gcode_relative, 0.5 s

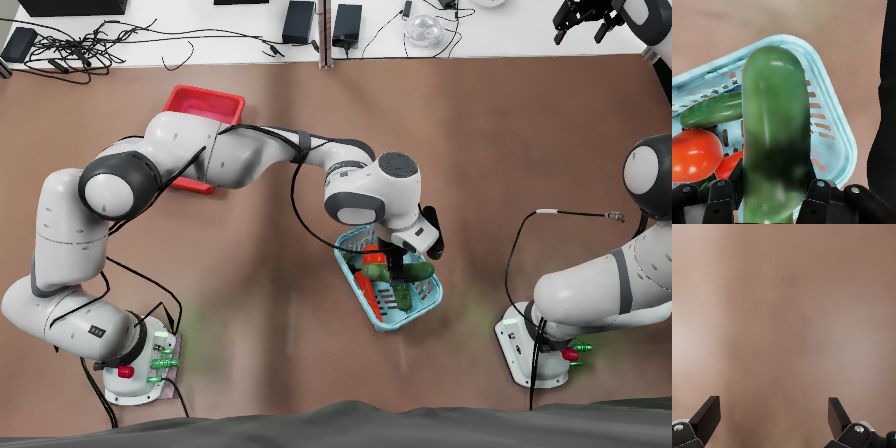R 569 -569 465, -4 -2 -100, 3 -100 2, 88. L 107 -137 213, -29 -8 -95, -96 1 29, 47. Camera -185 16 1182, 40 -2 -92, -4 -100 1

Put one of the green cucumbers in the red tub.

T2 G91 G1 X71.6 Y99.9 Z-10.9 A3.6 B-4.5 C11.8 S7.5
